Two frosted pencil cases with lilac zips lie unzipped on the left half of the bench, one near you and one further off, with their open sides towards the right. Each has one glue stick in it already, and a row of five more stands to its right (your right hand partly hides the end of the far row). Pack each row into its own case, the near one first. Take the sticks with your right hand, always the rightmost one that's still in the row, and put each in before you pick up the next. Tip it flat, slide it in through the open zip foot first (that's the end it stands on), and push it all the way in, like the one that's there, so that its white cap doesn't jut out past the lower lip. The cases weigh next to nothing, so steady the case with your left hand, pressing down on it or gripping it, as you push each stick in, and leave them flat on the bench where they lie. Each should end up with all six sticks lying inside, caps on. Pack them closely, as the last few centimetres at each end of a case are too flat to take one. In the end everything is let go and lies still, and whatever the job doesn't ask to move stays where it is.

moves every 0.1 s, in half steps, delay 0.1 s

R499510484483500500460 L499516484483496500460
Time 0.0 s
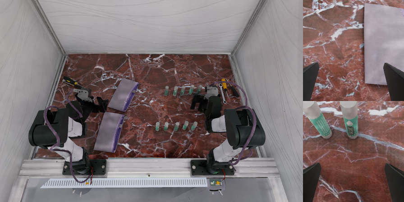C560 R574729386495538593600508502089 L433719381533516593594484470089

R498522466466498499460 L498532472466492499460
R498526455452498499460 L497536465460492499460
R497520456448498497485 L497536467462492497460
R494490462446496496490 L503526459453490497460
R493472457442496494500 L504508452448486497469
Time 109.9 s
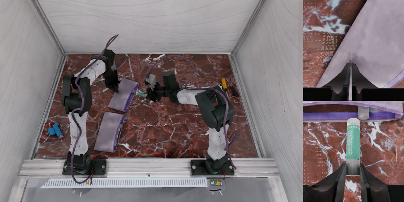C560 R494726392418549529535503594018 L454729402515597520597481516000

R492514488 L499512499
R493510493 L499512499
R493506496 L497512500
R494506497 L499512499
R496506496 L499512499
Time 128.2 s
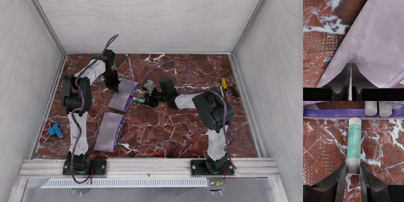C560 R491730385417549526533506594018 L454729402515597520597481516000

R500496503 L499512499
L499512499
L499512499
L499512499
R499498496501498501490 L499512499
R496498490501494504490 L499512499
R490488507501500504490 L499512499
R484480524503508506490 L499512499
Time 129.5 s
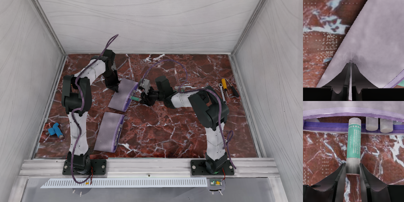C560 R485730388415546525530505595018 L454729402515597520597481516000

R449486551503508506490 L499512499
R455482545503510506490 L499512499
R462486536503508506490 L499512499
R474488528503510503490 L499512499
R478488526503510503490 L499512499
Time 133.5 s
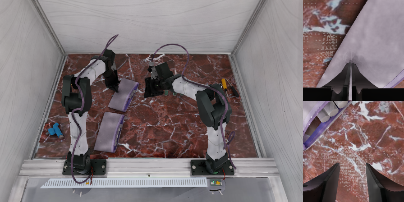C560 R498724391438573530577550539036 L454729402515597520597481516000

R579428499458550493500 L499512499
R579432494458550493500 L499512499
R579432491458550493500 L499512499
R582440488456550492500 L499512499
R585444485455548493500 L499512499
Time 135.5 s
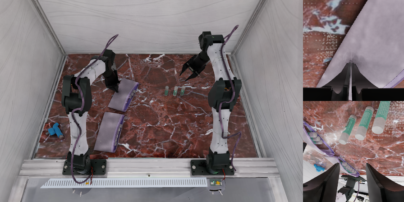C560 R547702402462592509564533431036 L454729402515597520597481516000

R516548476459538500500 L499512499
R513546476462534500500 L499512499
R515546478460536502500 L499512499
R513540479463536502500 L499512499
R511536479463536502500 L499512499
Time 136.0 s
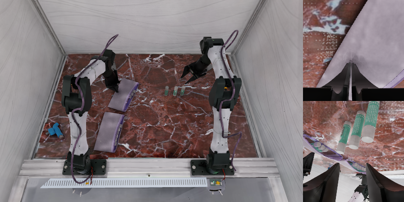C560 R548708401462592502550523416036 L454729402515597520597481516000

R509528478469528502500 L499512499
R508526479470524501500 L499512499
R506524475472520499500 L499512499
R506526475472520499500 L499512499
R506528472469520499500 L499512499
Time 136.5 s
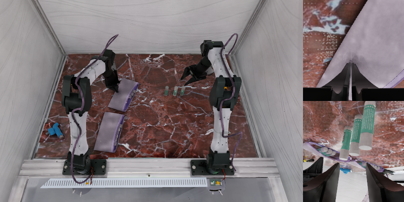C560 R548712401460592499539516409036 L454729402515597520597481516000

R506528472469520499500 L499512499
R509522475473516498500 L499512499
R511516473476512498500 L499512499
R509510475479510498500 L499512499
R509508475482508498500 L499512499
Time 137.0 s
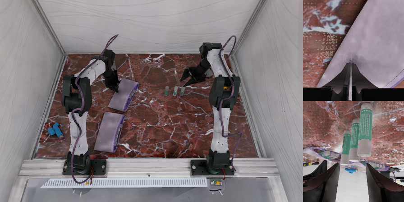C560 R548715400460591496534510406036 L454729402515597520597481516000

R511508473482508498500 L499512499
R511508473482508498500 L499512499
R511504476483506500500 L499512499
R506500480487504498500 L499512499
R503500486490502498500 L499512499
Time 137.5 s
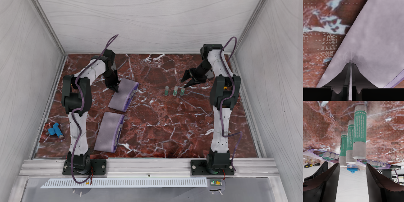C560 R549716399460591493530506405036 L454729402515597520597481516000

R499500490 L499512499
R499500496 L499512499
L499512499
L499512499
L499512499
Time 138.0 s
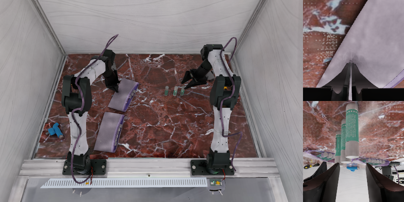C560 R549716397460591489529501404036 L454729402515597520597481516000

L499512499
R501498504 L499512499
R501498504 L499512499
R501498504 L499512499
R501498504 L499512499
R501498504 L499512499
R501512510506500500500 L499512499
R498528513507500502500 L499512499
R498538510 L499512499
R497546503501500501500 L499512499
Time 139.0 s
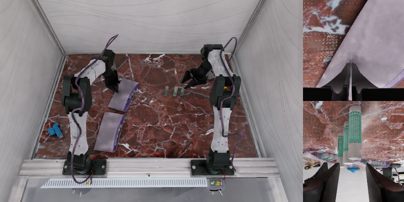C560 R549717398460591491529503404036 L454729402515597520597481516000

R499538499 L499512499
R499530499499500501500 L499512499
R499524496 L499512499
R499520493 L499512499
R497518491497500503473 L499512499
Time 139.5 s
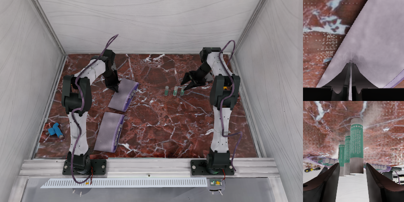C560 R549721398460591491529504404036 L454729402515597520597481516000

R497514491496500501473 L499512499
R496510490496498501482 L499512499
R497506489496498501492 L499512499
R498494486493500501492 L499512499
R499480482493500501492 L499512499
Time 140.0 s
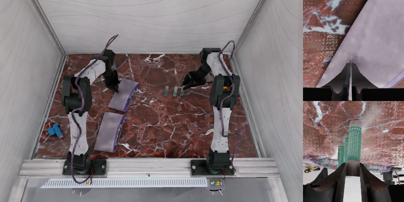C560 R549722398460591491529503404019 L454729402515597520597481516000

R499464484494498500490 L499512499
R499448490 L499512499
R501446504513488499490 L499512499
R501456510521478499490 L499512499
R498466516528468498490 L499512499
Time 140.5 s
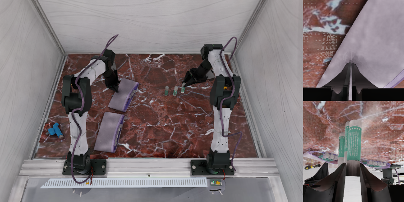C560 R549716399461592492531505405019 L454729402515597520597481516000

R494464522537462495490 L499512499
R484458526544458494490 L499512499
R477460525545458493490 L499512499
R467444523551458493490 L499512499
R461422526558460492490 L499512499
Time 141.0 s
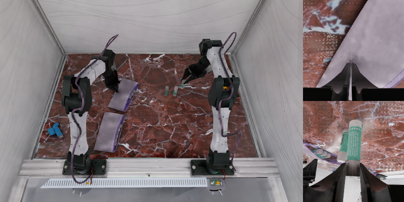C560 R548712402464593500549519415019 L454729402515597520597481516000

R454400510564460492490 L499512499
R448384494567460495490 L499512499
R447398465560460496490 L499512499
R448418453552462497490 L499512499
R461446462542470498490 L499512499
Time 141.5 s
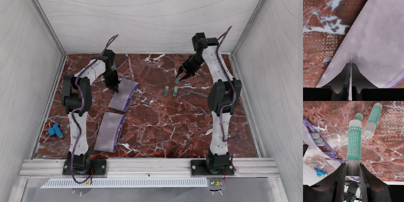C560 R539700399465592516567537436019 L454729402515597520597481516000

R463470461538470500490 L499512499
R462486456537468501490 L499512499
R464492457534470501490 L499512499
R452494458540464504490 L499512499
R446500466545458507490 L499512499
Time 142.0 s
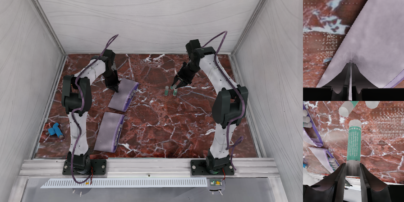C560 R532700386462591520577542453019 L454729402515597520597481516000

R458500479541466508490 L499512499
R453510497544464508490 L499512499
R449518513549460511490 L499512499
R441528522553456513490 L499512499
R434528526556452513490 L499512499
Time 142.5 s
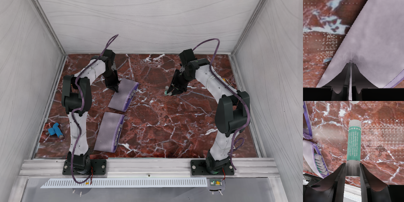C560 R526707381458587524584548475018 L454729402515597520597481516000

R432512542560452514490 L499512499
R434502549563452515490 L499512499
R435496548562454513490 L499512499
R438500542558454512490 L499512499
R440502532556454510490 L499512499
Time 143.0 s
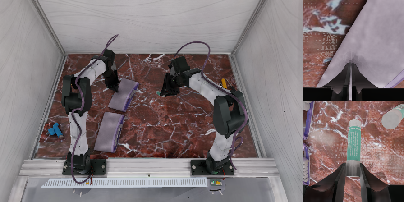C560 R517713385448579533585552509018 L454729402515597520597481516000

R440504524553454510490 L499512499
R439506514552454509490 L499512499
R438504507554454507490 L499512499
R436504502555454509490 L499512499
R438504498555454509490 L499512499
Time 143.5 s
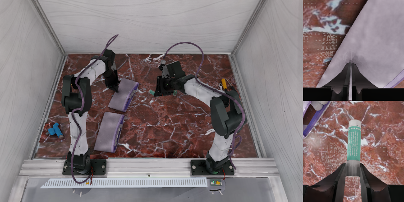C560 R508717387440570537579547540018 L454729402515597520597481516000

R439504500558454509490 L499512499
R441500501559452510490 L499512499
R445504503561452509490 L499512499
R446506501559452510490 L499512499
R450510500558452509490 L499512499
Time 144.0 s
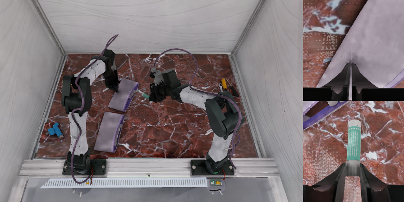C560 R501722385431562537566534567018 L454729402515597520597481516000

R451510497555452509490 L499512499
R453508494552454509490 L499512499
R456504492548458510490 L499512499
R465494492539466510490 L499512499
R468490492532472511490 L499512499
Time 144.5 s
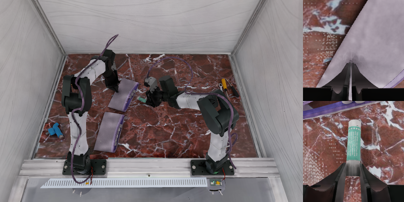C560 R495728384424556532549517586018 L454729402515597520597481516000

R471488492528476509490 L499512499
R472490491524478511490 L499512499
R474496484521478508490 L499512499
R475498482520478509490 L499512499
R478494485517482509490 L499512499
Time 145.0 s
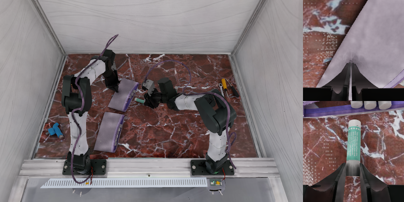C560 R492729383421553530541509591018 L454729402515597520597481516000

R478492485514484509490 L499512499
R479492487514486509490 L499512499
R482490487512488510490 L499512499
R483488488512488510490 L499512499
R486488491511490509490 L499512499
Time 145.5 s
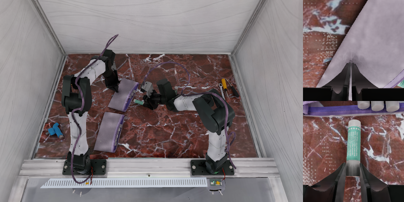C560 R491731382420552528537507592018 L454729402515597520597481516000

R486486491511490509490 L499512499
R486486491511490509490 L499512499
R486488491510490510490 L499512499
R486486494508492509490 L499512499
R489484500508494509490 L499512499
